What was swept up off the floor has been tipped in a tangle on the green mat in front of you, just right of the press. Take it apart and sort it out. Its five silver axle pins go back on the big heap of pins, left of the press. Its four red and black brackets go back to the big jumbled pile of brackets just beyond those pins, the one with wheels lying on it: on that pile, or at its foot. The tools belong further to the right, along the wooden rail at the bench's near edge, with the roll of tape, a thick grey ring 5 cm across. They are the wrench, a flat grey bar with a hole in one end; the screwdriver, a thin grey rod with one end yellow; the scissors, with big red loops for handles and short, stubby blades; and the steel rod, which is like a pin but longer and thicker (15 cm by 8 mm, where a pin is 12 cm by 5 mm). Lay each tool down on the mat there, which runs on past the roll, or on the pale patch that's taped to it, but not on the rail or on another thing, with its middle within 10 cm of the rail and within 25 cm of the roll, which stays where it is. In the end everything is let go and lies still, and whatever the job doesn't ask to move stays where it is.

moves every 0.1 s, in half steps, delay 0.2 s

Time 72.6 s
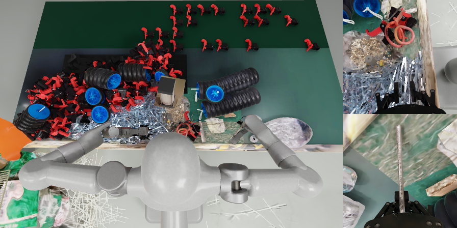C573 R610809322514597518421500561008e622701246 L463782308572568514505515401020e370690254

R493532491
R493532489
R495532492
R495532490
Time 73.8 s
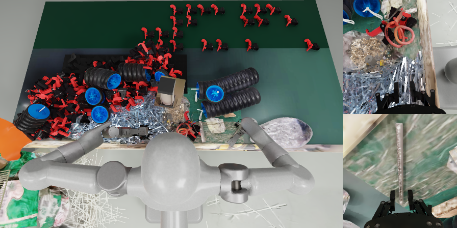C573 R610819321513598517421500561023e620708247 L463782308572568514505515401020e370690254

R498488496
R498476496
R502472498
R502472500500500500515
R502470500500500500515
R502468500500500500510
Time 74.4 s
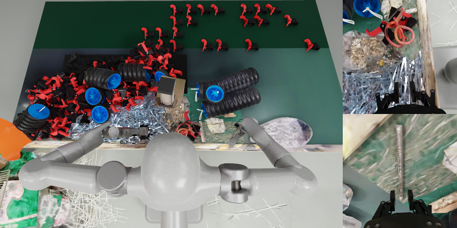C573 R609815320513598517421500561028e621705246 L463782308572568514505515401020e370690254

R502468502
R502472504
R500470504502500500518
R500468502500500500518
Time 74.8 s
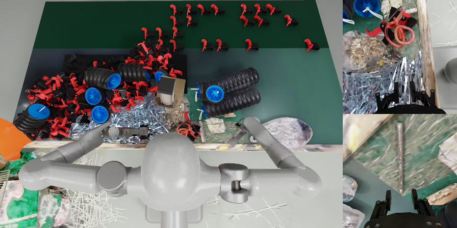C573 R609809320513598516421500561038e622701245 L463782308572568514505515401020e370690254

R502466502500502498512
R502466504
R502468504
R502478504
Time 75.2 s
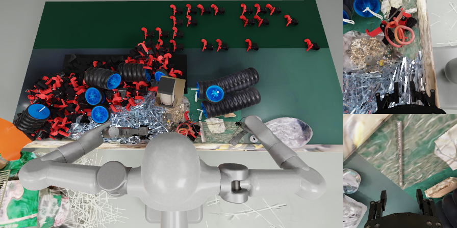C573 R609803320513598516421500561055e623697244 L463782308572568514505515401020e370690254

R500490504
R500496504
R500496502
hold
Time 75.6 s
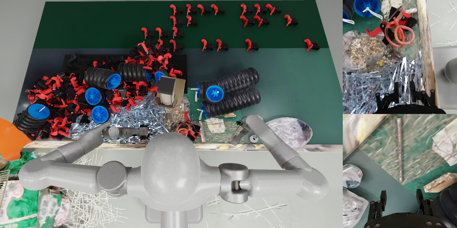C573 R609801320513598516421500561055e623695244 L463782308572568514505515401020e370690254

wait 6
R496502504502498502500e500500500
R489504513504494504500e500504500
R478510520507488507500e498510500
R463514530511482511500e498516500
R451518531513478515500e496522498
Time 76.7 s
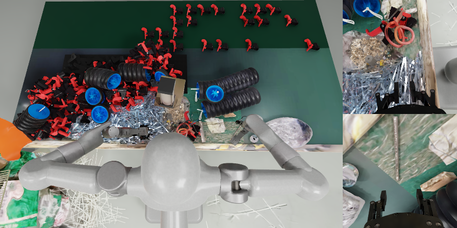C573 R606801323510597520418496558055e623696244 L463782308572568514505515401020e370690254

R438520528514474519500e496526498
R429524519512470521500e496528496
R421522512512470523500e493532495
R416520502511470527500e493534493
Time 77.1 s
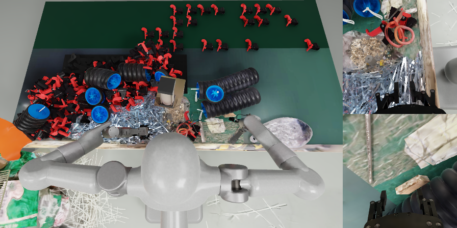C573 R594804330492595532410480539055e622701244 L463782308572568514505515401020e370690254

R414522486507468527500e491534491
R419522473505468528500e491534487
R420518461503470528500e491534485
R429516450499474528500e488532481
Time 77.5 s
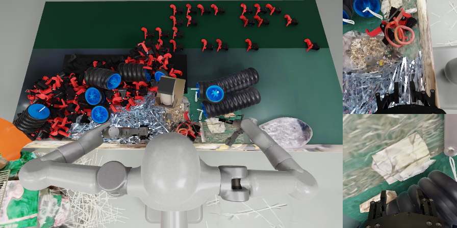C573 R574806329463587533410457511055e621708242 L463782308572568514505515401020e370690254

R434514442494476527500e488532481
R444514437494478525500e488530481
R452510436492480525500e488526481
R462510439490484521500e490524481
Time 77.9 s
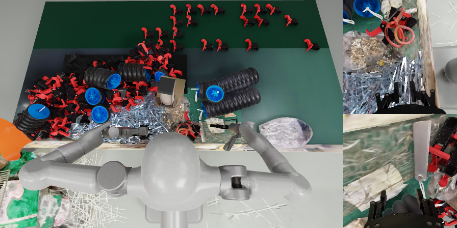C573 R560808318441578522420441496055e619714238 L463782308572568514505515401020e370690254

R471506449492488517500e490520483
R478504454491492515500e492514483
R484504463493496511500e495510486
R492504477497498506500e497506492
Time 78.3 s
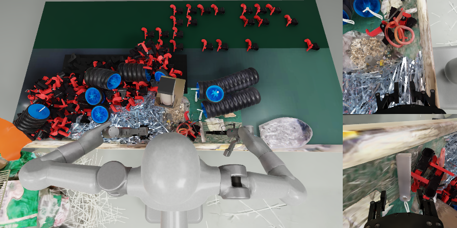C573 R555808308431571513428431493055e617717235 L463782308572568514505515401020e370690254

R497504488e498504496
R500504496
hold
R500502496
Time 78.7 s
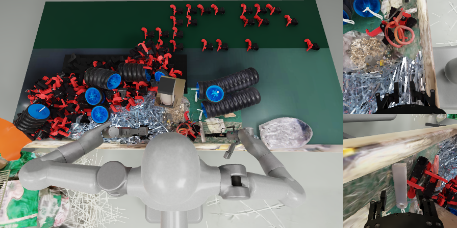C573 R554808306429570512429430493055e616718234 L463782308572568514505515401020e370690254

R502502496
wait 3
R490506501
R480512506
R473514507
R476510506
R478512504
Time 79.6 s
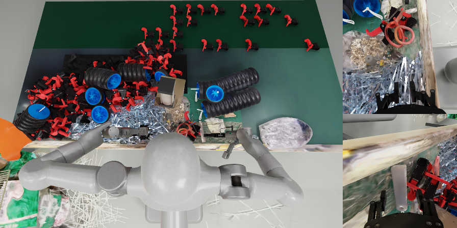C573 R551810307430570512429430493055e615721234 L463782308572568514505515401020e370690254

R480518504
R480518502e495510513
R484514502e497506512
R494512503500498498479
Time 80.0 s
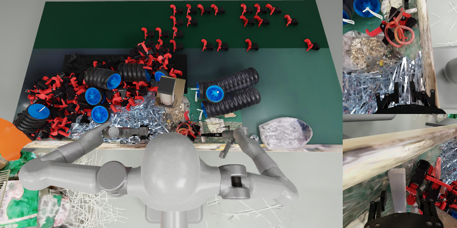C573 R547813308429570512429429493055e613724236 L463782308572568514505515401020e370690254

R498514502500500498479
R498512498498500500482
R498508498500500500493
R498506500500500500494
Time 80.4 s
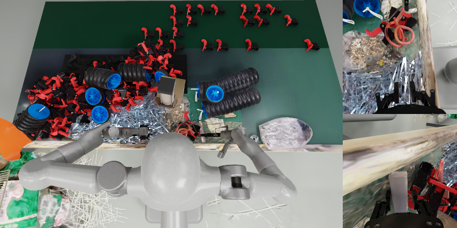C573 R547816308430570512429430493033e612725237 L463782308572568514505515401020e370690254

R496506498
R496504498500500500469
R496502498500500500471
R496502498500500500472
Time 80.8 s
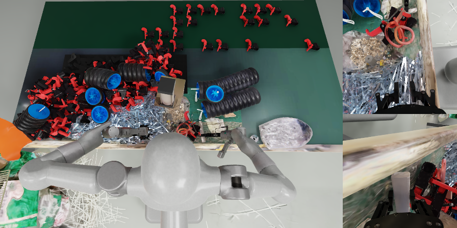C573 R547816308430570512429430493029e612725237 L463782308572568514505515401020e370690254

R496504498500500500472
R496504498
R496490498
R496478498
R496480498
R500480498
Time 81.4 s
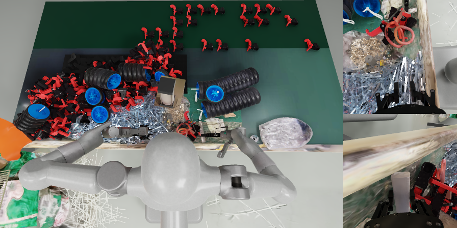C573 R546814308430570512429430493029e613725237 L463782308572568514505515401020e370690254

R498474498e515476505
R498470500e517472506
R500470500
R500474500
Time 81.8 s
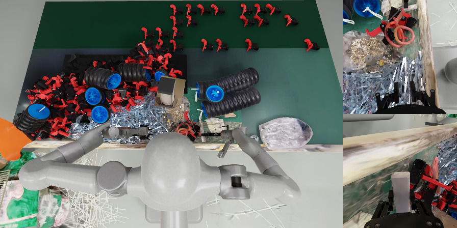C573 R546809308430570512429430494029e615720236 L463782308572568514505515401020e370690254

R500474498
R498472498
R498470500
R498470498
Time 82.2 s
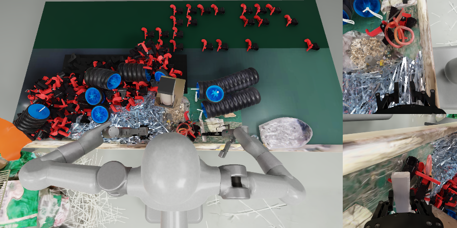C573 R546803308430570512429430494029e617716236 L463782308572568514505515401020e370690254

R500470498
R500480498
R500480498
R498474498
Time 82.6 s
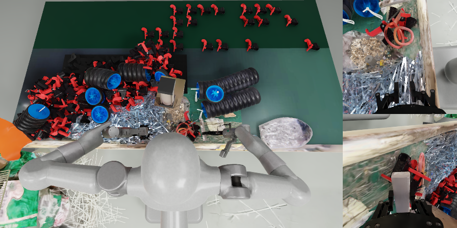C573 R546798308430570512429430493029e619712236 L463782308572568514505515401020e370690254

R498470500
R498470500e511466509
R500470500e511464511
R502480498
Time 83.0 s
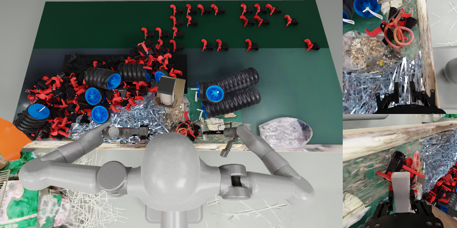C573 R546793308430570512429430494029e621708237 L463782308572568514505515401020e370690254

R500478500
R498474498
R498470500
R500470498
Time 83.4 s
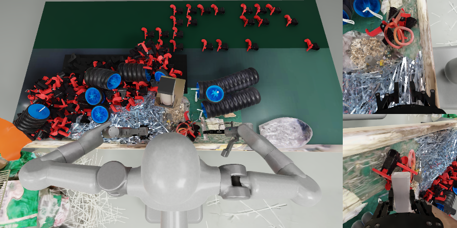C573 R546788308430570512429430494029e622701238 L463782308572568514505515401020e370690254

R500470500
R500480498
R500492498
hold
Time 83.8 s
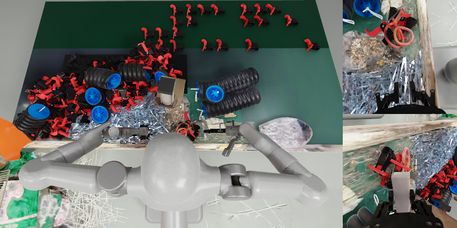C573 R546783308430570512429430493029e623697239 L463782308572568514505515401020e370690254

R496498500
R496498500
R496498500
hold
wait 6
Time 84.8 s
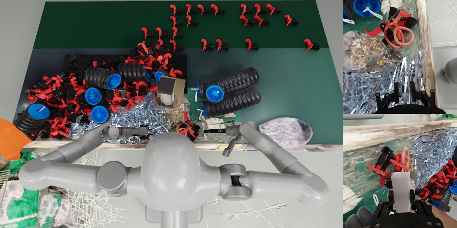C573 R546783308430570512429430494029e624694239 L463782308572568514505515401020e370690254

R506504501498502500490e500498500
R524516504496512496490e502484502
R553532507493524493490e504464504
R583552504489534485490e503448512
R608568500486542477490e502438522
R633572500487544469490e499434534
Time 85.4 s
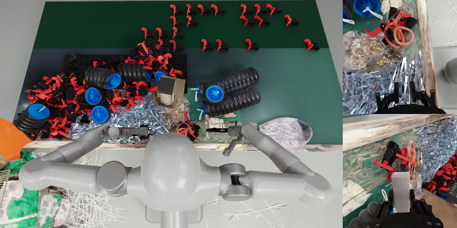C573 R558790310438575522425435513029e624688241 L463782308572568514505515401020e370690254

R648572498487546465490e495432549
R658584473482544460490e490440563
R657578459482538456490e484454568
R641558467486532459490e482466566
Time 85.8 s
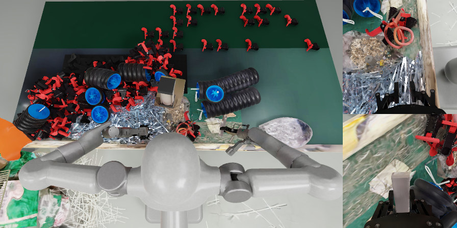C573 R584802312464587532422453540029e623678248 L463782308572568514505515401020e370690254

R620542471488524463490e482478562
R592530473491516471490e485488550
R555518483494508482490e491496531
R523508490497502492490e495500513
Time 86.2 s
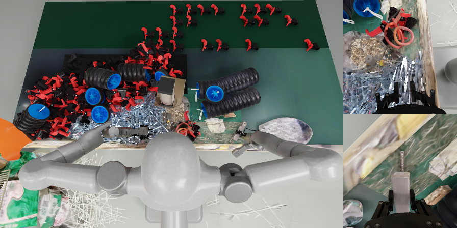C573 R609811307495595530423477560029e620672259 L463782308572568514505515401020e370690254

R508502497
R504502498
hold
hold
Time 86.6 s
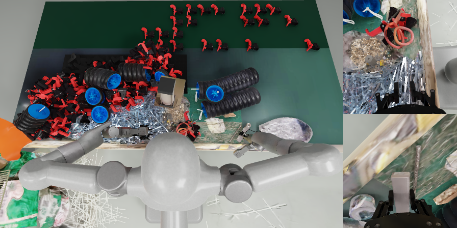C573 R611812307497595530423479560029e619672262 L463782308572568514505515401020e370690254

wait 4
R502508502
R500518502
R500522496
R501522490e513530473
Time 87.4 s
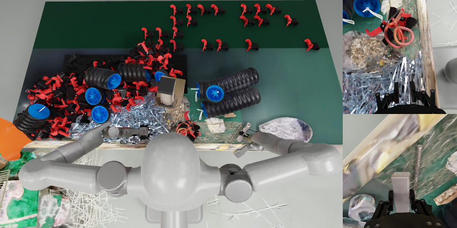C573 R611813308497595530423479560029e620674261 L463782308572568514505515401020e370690254

R503518492e513528469
R501518494
R502512496498500500517
R501506492498500500517
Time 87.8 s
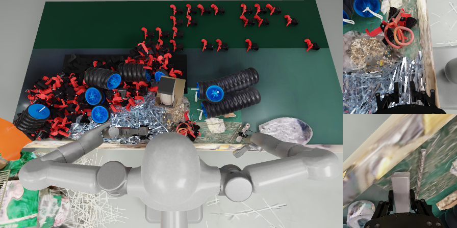C573 R611816307497595530423479560029e621678258 L463782308572568514505515401020e370690254

R500500500500500500514
R500500500
hold
hold
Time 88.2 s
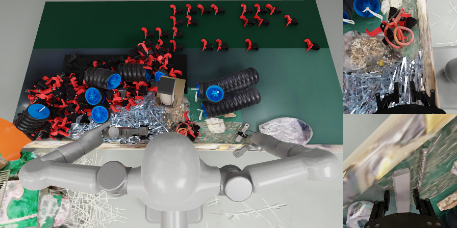C573 R611816308497595531422478559044e622678258 L463782308572568514505515401020e370690254

R502502496
R501490494
R501478494
R498472498
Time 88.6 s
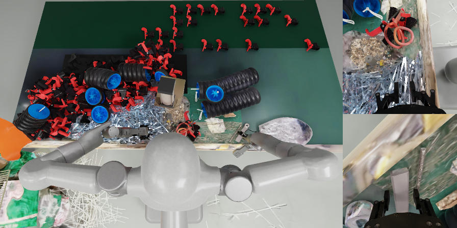C573 R612816307497595530422479560044e621677258 L463782308572568514505515401020e370690254

R498468504
R497466506
R499466506e495472492
R498468504e497474488
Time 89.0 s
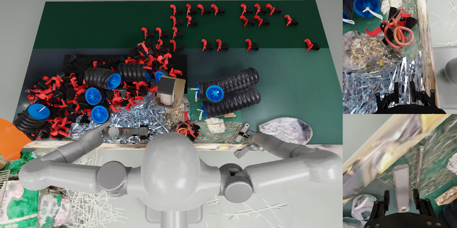C573 R612809306497595530423479560044e621672257 L463782308572568514505515401020e370690254

R498472504
R498472504
R498470500
R498468500e497476484
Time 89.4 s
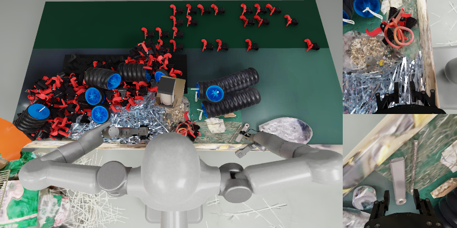C573 R612805306497595530423479560044e620667256 L463782308572568514505515401020e370690254

R500470502e498478476
R497468506
R498478502
R498492500e503498486
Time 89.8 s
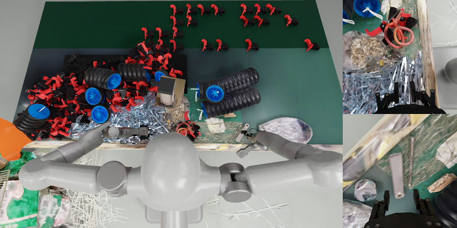C573 R612798306497595530423479560044e619662254 L463782308572568514505515401020e370690254

Re506506483
R496500500
hold
R498502496
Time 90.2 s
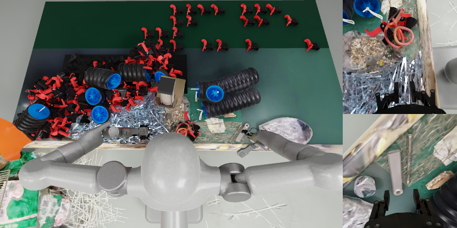C573 R612797307497595531423479560044e619661253 L463782308572568514505515401020e370690254

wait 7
R498502498e502502496
R491506495500506502500e507512485
R477512492500512504500e513526471
R457518492501516506500e518542460
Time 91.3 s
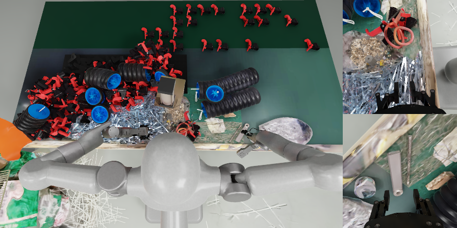C573 R611798305498595530423479561044e620663251 L463782308572568514505515401020e370690254

R431522496501518510500e520558456
R404524501501516512500e518574458
R374520510500514516500e515588466
R345510519498510520500e510600479
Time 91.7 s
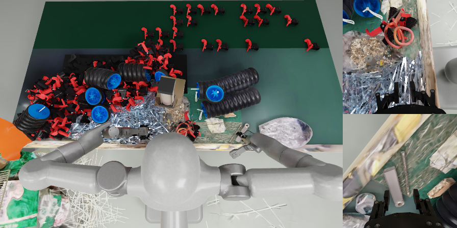C573 R600803302498596528432478570044e623674244 L463782308572568514505515401020e370690254

R324494527498504522500e502606496
R308476532500496524500e494608517
R306460528500490522500e485602538
R313446520500484518500e477592554
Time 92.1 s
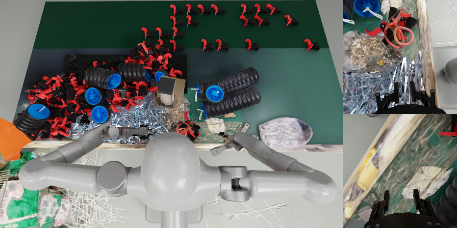C573 R562803304484596524438472573044e623696244 L463782308572568514505515401020e370690254

R327432516502478516500e472578567
R350428506503476512500e469562571
R377434498503476508500e466546569
R405442493502478504500e470534563
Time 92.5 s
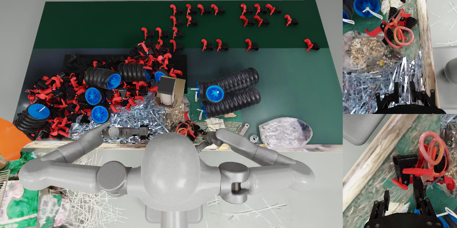C573 R530792304474595519430468564044e618710255 L463782308572568514505515401020e370690254

R433456494504484502500e476520548
R459472496504490502500e485510530
R484488500e495502513
R496498502
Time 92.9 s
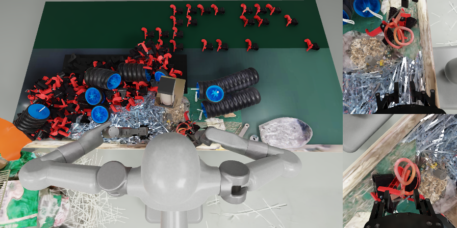C573 R519785302471594517425466557044e614715263 L463782308572568514505515401020e370690254

R500500500
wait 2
R500512502
R500524502
R500532500
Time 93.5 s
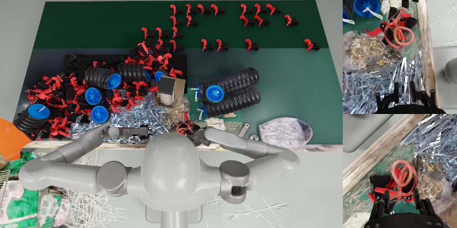C573 R518785303471594518425466556044e613716264 L463782308572568514505515401020e370690254

R498532498
R498528498
R498526498
R498524498e497498508
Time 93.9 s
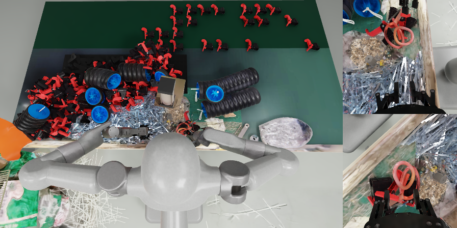C573 R518791303471594518425466556044e613717264 L463782308572568514505515401020e370690254

R500522498498500500492e497498510
R500518504500502500492
R498516504500502500495
R500516500
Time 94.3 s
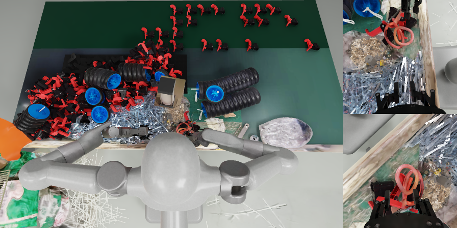C573 R518795303471594518425466557038e612717265 L463782308572568514505515401020e370690254

R500514500
R500514498
R498514498
R500512500
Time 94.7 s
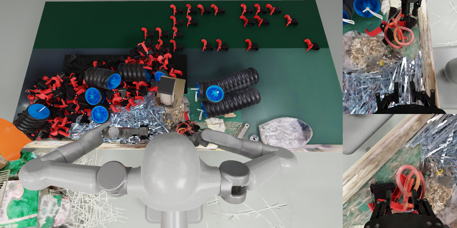C573 R517797303471594518425466557037e611718265 L463782308572568514505515401020e370690254

R500512500
R500512500
R498512498
R498512500
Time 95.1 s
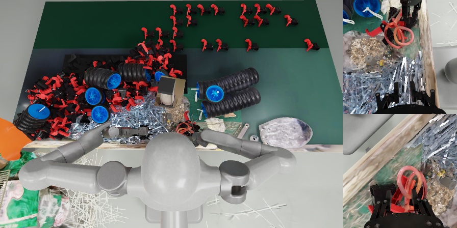C573 R517799303471594518425466557037e611719265 L463782308572568514505515401020e370690254

R500512500
R500512500
R500512498
R500512498
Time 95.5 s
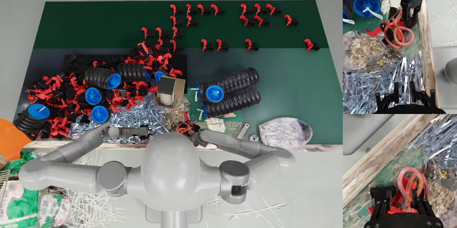C573 R517801303471594518425466557037e611720265 L463782308572568514505515401020e370690254

R500508498
R500504500
hold
hold
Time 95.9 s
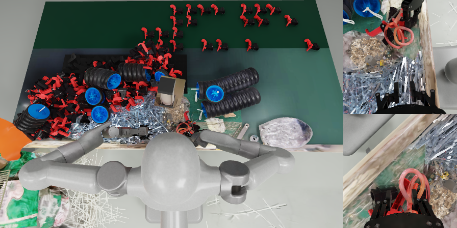C573 R517802303471594518425466557037e610721265 L463782308572568514505515401020e370690254

hold
R496514502
R492524505
R492528505
R490528505
R490528505
R490528503
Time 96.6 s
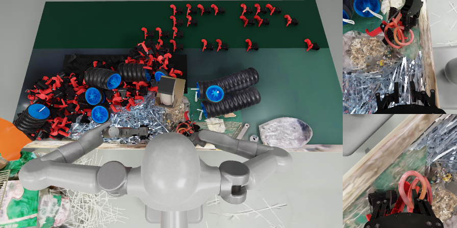C573 R516808305471594518425466557037e608723266 L463782308572568514505515401020e370690254

R492528503
R492524503
R496512500500500500463
R498504500500500500463
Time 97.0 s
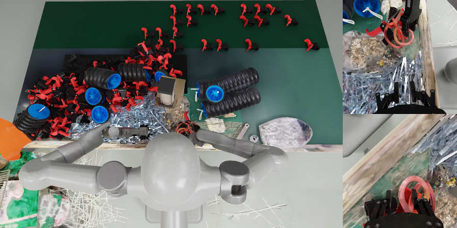C573 R514813306471594518425466557037e606726267 L463782308572568514505515401020e370690254

R500502500500500500476
R502502500500500500488
R502500500500500500488
R502500500500500500488
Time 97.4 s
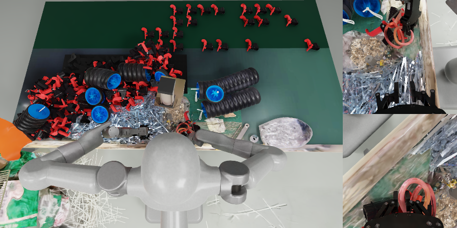C573 R514813306471594518425466557012e605726268 L463782308572568514505515401020e370690254

R496492502
R490484505
R485474509
R483470512
R483472512
R489470509
